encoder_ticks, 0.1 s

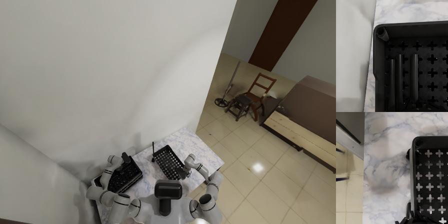R joints 43 97 -114 -91 -127 -101 103, 303 -181 96, 0 0 -100, 80 59 0, 7. L joints -18 -81 89 92 131 101 -147, 306 401 125, 9 9 -99, -73 -67 -13, 11. Camera -114 7 1340, 70 -1 -71, 1 -100 3
2540,3148,751,1016,604,898,3219,7,1839,1122,3065,3099,3534,3195,376,11

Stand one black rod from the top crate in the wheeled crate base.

2540,3148,751,1016,604,898,3219,0,1838,1142,3034,3116,3496,3220,381,0
